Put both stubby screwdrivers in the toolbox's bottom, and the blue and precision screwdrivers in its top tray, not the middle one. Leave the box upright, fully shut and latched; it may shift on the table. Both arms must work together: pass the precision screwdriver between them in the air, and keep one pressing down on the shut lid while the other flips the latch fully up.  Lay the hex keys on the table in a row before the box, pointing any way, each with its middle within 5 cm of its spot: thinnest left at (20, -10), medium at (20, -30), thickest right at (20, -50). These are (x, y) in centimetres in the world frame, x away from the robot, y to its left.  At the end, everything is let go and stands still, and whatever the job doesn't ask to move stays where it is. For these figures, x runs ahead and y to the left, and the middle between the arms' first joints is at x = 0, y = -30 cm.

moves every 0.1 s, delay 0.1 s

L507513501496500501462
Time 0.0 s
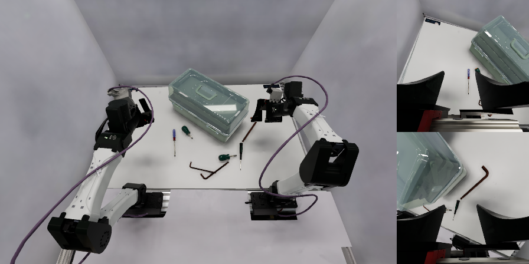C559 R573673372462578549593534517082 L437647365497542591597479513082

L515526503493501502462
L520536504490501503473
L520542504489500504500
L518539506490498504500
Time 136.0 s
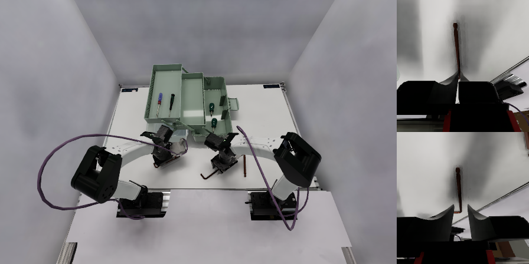C559 R521708318501600500559499419034 L452710328513599505544499410005

R500511501
R501510500
R501510500
R502509499
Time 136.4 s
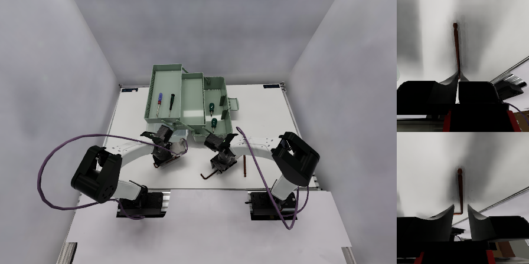C559 R520709319500600500559500419034 L452710328513599505544499410005

R502508499
R502507499500500500466
R502506499500500500466
R502506499500500499478
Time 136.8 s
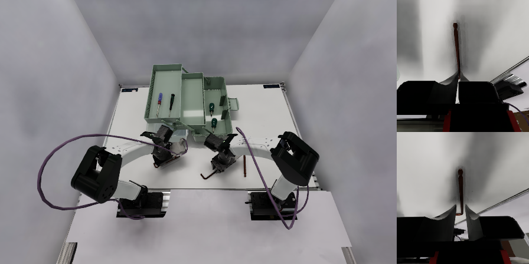C559 R520710319500600500559500419022 L452710328513599505544499410005

R503505499
R503505498
R504504498
R505496497
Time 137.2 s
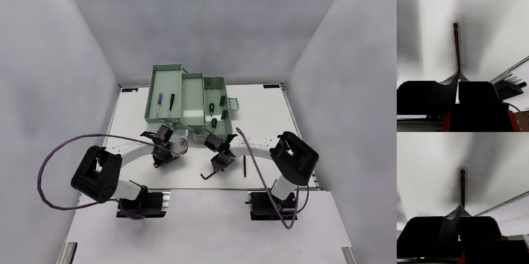C559 R520711319499600501559501419000 L452710328513599505544499410005

R503486498
R501468500
R498454502
R494455505502500503500
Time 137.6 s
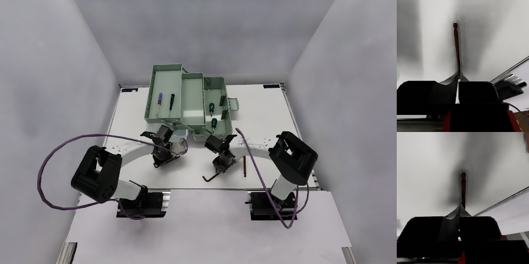C559 R523710317504600497559496419000 L452710328513599505544499410005

R493464506503500504500
R498479503502500502500
R499487502
R497487503502500502500
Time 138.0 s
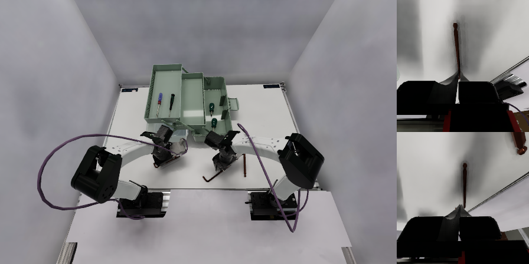C559 R522703318503600498559497419000 L452710328513599505544499410005

R495487505502500503500
R494487505503500503500
R494489505503500504500
R496493504502500502500
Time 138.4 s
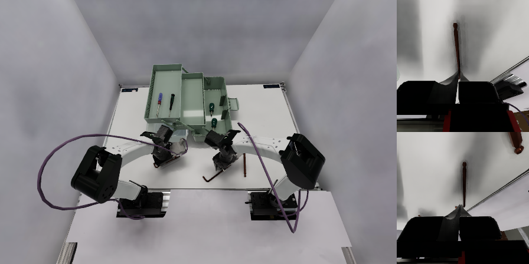C559 R522701318502600499559498419000 L452710328513599505544499410005

R499498501
hold
R500502500
R501503500
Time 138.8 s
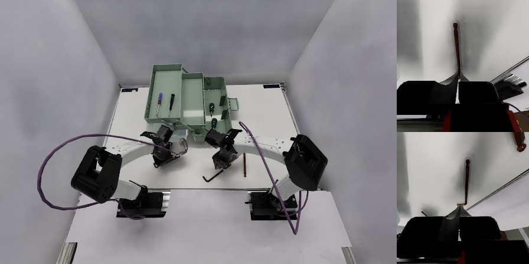C559 R521700319500600500559500419000 L452710328513599505544499410005

R500503500
R500503500
R500502500
R500502500
R500502500
R500502500
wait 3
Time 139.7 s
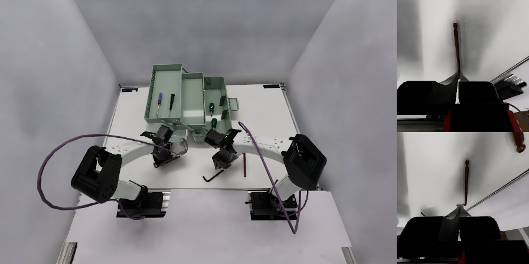C559 R521700318501600500559499419000 L452710328513599505544499410005

hold
R500500500500500501535
R500500500500500501535
R500500500500500501529
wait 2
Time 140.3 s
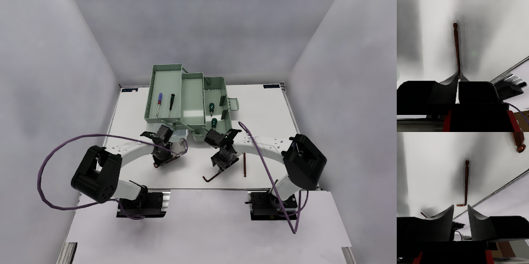C559 R521700318501600500559499419035 L452710328513599505544499410005

hold
hold
hold
hold
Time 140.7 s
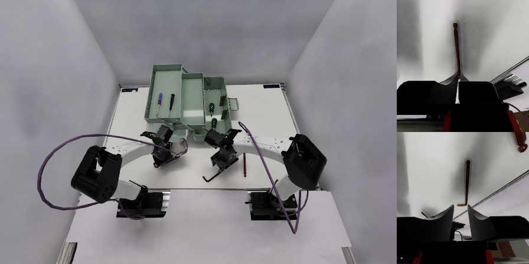C559 R521700319500600500559500419035 L452710328513599505544499410005

R502510494
R503518491
R504521489
R502519490500499500500
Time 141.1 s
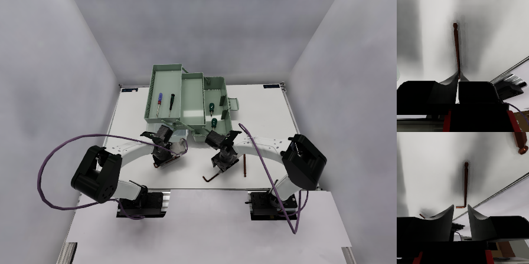C559 R522703317501600500559499419035 L452710328513599505544499410005

R498515492
R498512493
R499512495
R499512497
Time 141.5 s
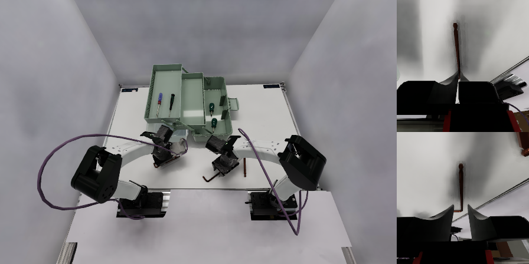C559 R522707315500600500560500420035 L452710328513599505544499410005

R499510498
R500510498
R501511497
R502512497
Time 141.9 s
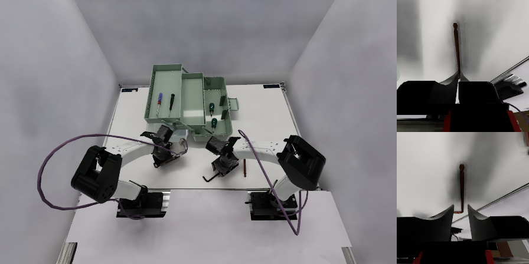C559 R522708315499600501560502420035 L452710328513599505544499410005

R502512497
R502510497
R502509497
R501507497
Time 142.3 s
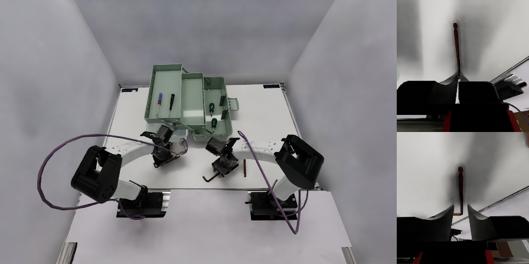C559 R522710315500600501560501420035 L452710328513599505544499410005

R502507496
R502507496
R503506496
R503506496498501498465
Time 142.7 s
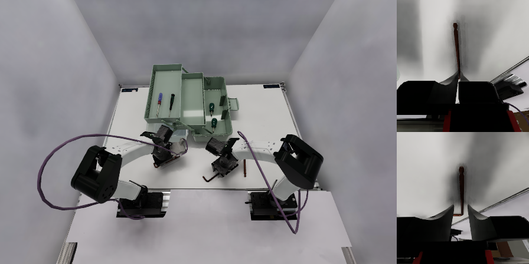C559 R522711315499600501560501420035 L452710328513599505544499410005

R502503498499500499465
R500501499500500500478
R500501500500500500493
R500501500500500500493
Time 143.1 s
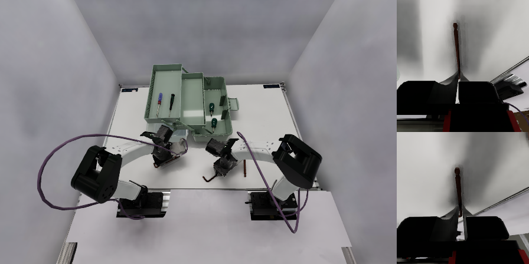C559 R523712314501600500559499420008 L452710328513599505544499410005

R500501500500500500493
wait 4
R495489505500501500493 L500500500500500500518
R490476510 L500500500500500500518
R480473520500503500493 L500496500500500500516
R470470530501505501493 L500491499
R471476531500505501493 L500488500
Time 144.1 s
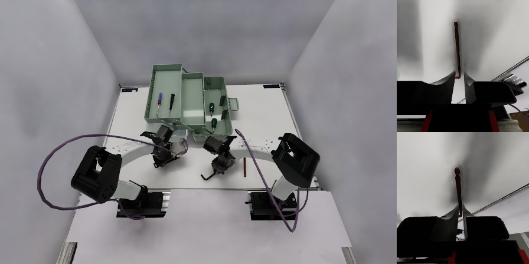C559 R519709317500600500559500419008 L452710328513599506544499410022

R474486530500506499493 L498478501501496495500
R475492532499507499493 L498469503503491491500
R483493525500506499493 L500472504503492491500
R489499520500505500493 L500472503504490487537
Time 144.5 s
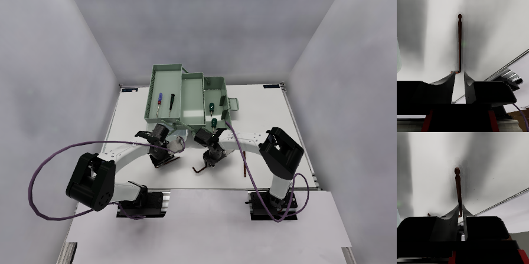C559 R509708325500600500556500417008 L449704327515599508549500413022

R496502513501504501493 L498475500502489484537
R497503511501504501493 L490476500502485480527
R496504511501503502493 L487476501504485478500
R497500510502503502493 L485481501504487477500
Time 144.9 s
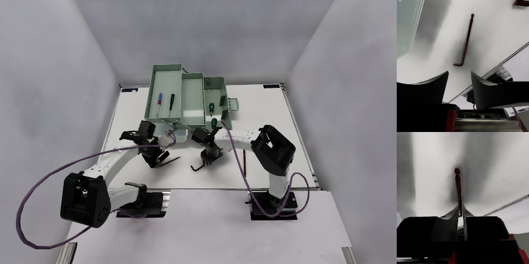C559 R507711327502600499554498416008 L445697328525595517563497422059

R498496509501502502493 L484486502504489477500
R500494508 L484492504504491476500
R501494508 L484495506506492475500
R501494507501502501518 L485496511507492474500
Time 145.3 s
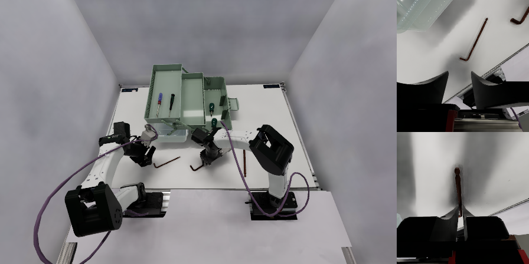C559 R506712328501600499554499416008 L435693329538588528577487438059

R501494507501502501518 L485497515508492474500
R500488506501502501516 L486495521509492474500
R499482505 L485491527511492475500
R502468504505497500500 L484488533513491476500
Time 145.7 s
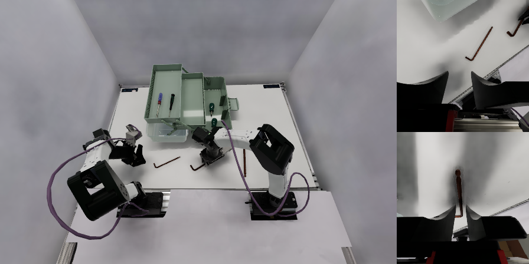C559 R507712329501600499553499415025 L427695331551578536582470450059

R505454506509493499500 L485488534513490477500
R505455506509492500500 L491488528511493482500
R512451509513488499517 L491488530511493483500
R519454510515485497517 L489488534511491483500
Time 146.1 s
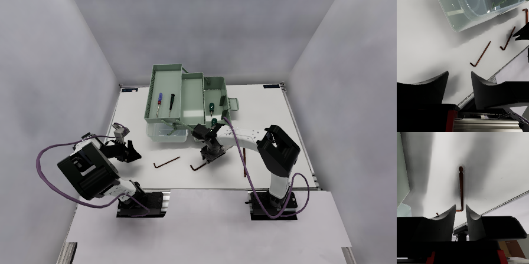C559 R508704330501600504554503416027 L421695336559566546580457459059

R521462508513485495513 L489489532510491484500
R525461513515484495500 L488490534509490483500
R528461518516483494500 L489489536509488481500
R527465519515485495500 L489489535508489482500
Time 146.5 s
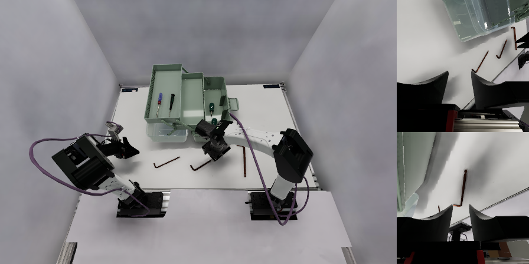C559 R513694332502599516564511424041 L418694343563556554578449463059

R528463522516484494500 L489489537508488481500
R529464524517482494500 L489487538508487481500
R527468522516483494500 L490487537508488482500
R528467526517483494500 L490487538508488481500
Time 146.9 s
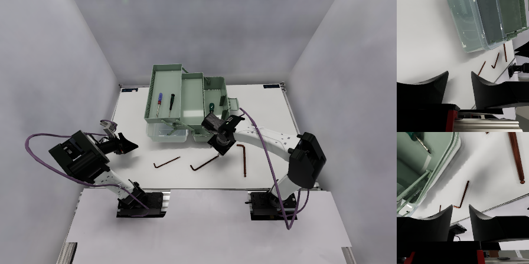C559 R519686337502596526572517433041 L416694349564547561574440469059

R528467528518482494500 L491487540507488480500
R525472528516483494500 L493488537507489481500
R525473532517483494500 L497488537506490480500
R524475534518482494500 L501489536506490479500
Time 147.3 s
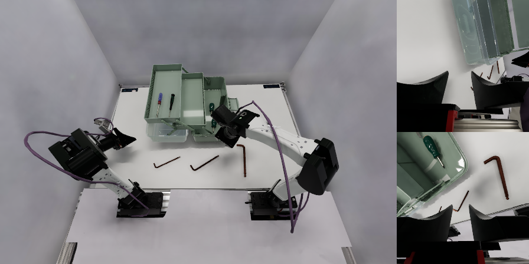C559 R528677345501592540581522446041 L411693359559536572568430479059

R522476534517482495500 L503490535506492480500
R521477538518482495500 L504488537506492480500
R519478542519481495500 L503485539507492481500
R516482540519482496500 L503483536507493483500
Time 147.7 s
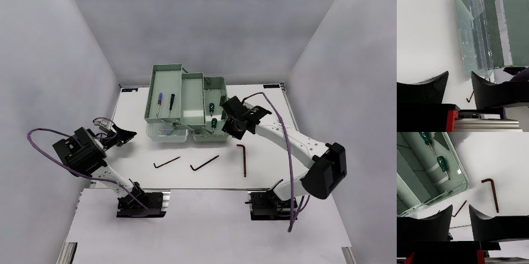C559 R535673353500587549587524458041 L411693366555527579559420487059

R513488543519481496500 L504482536507492484500
R509490546520480497500 L504481537506491484500
R505490546520480498500 L504483535506490486500
R503494550520480499500 L505483535505490486500
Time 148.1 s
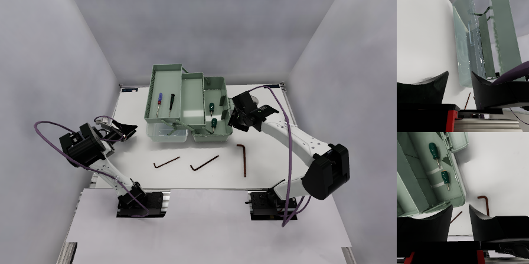C559 R542673364497581558593523472041 L412692375552517584545411490059

R500498552520479498500 L505483535505489486500
R498502551520480498500 L505484533504489486500
R495500538516484499500 L505483536504488485500
R491493525513488500500 L504482537504487486500
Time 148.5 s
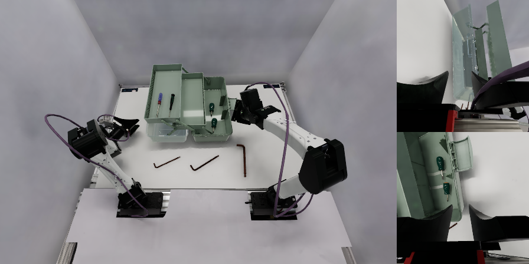C559 R546676377489573567597524490041 L414691384544511589530405496059

R489485516511491501500 L503481537505488487500
R491485512509494501500 L501483528505491492500
R493488510508495501500 L499484524505492493500
R494489509507496501500 L499486521505493494500
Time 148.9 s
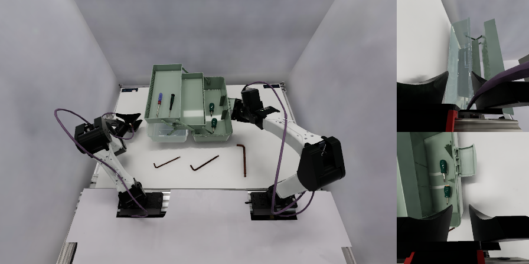C559 R546676380485570570597524497041 L416689392536507593519402501059

R495490508506497501500 L501486521505493494500
R496493504504498501500 L503488520505495495500
R498496502 L503488518505495496500
R499498500 L502488517505496497500
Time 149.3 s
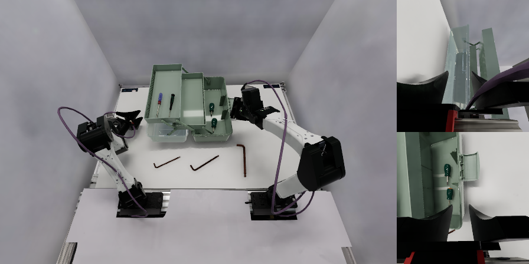C559 R544674382483566573597524501041 L416688396531506595512401503059

L503488517505496497500
R500500498 L504489516505497497500
R501500498 L503490513505498498500
L503492510505499499500
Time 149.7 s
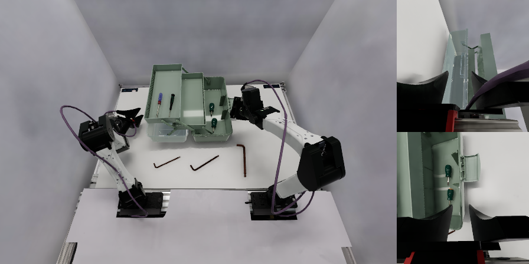C559 R544674383482566573597525501041 L416686399527506596508400504059

L502492508505499500500
L503492507505500501500
R500498499 L503492507506500501500
L504492506506501501500
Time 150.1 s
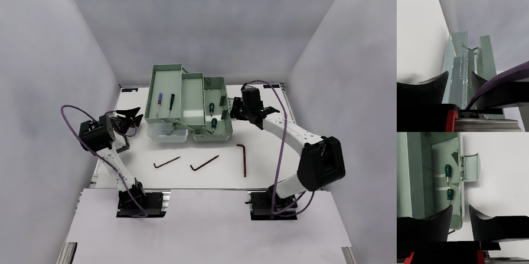C559 R544674383482566573597525501041 L416686399526506596506400504059

L504493505505501501500
L503493503504501501500
L501494502503500501500
L499496501
